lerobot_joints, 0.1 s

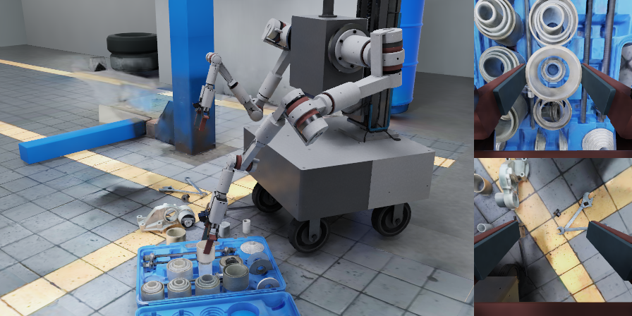R joints 113 -72 -80 -118 21 126 2, 396 -402 360, 28 1 -96, -1 -100 -1, 78. L joints 7 70 45 -89 -56 38 -85, 554 237 139, 28 -4 -96, -16 -99 0, 62. Camera 935 1620 980, -32 -88 -34, -94 34 0
{"right_j1.pos": 113.3, "right_j2.pos": -72.4, "right_j3.pos": -80.5, "right_j4.pos": -118.2, "right_j5.pos": 20.7, "right_j6.pos": 126.3, "right_j7.pos": 1.8, "right_grip.pos": 100, "left_j1.pos": 7.2, "left_j2.pos": 69.6, "left_j3.pos": 45.2, "left_j4.pos": -88.9, "left_j5.pos": -56.0, "left_j6.pos": 38.2, "left_j7.pos": -85.1, "left_grip.pos": 79}

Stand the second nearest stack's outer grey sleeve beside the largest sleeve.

{"right_j1.pos": 113.3, "right_j2.pos": -72.4, "right_j3.pos": -80.5, "right_j4.pos": -118.2, "right_j5.pos": 20.7, "right_j6.pos": 126.3, "right_j7.pos": 1.8, "right_grip.pos": 100, "left_j1.pos": 6.3, "left_j2.pos": 69.6, "left_j3.pos": 44.6, "left_j4.pos": -90.4, "left_j5.pos": -55.9, "left_j6.pos": 39.5, "left_j7.pos": -85.8, "left_grip.pos": 65}
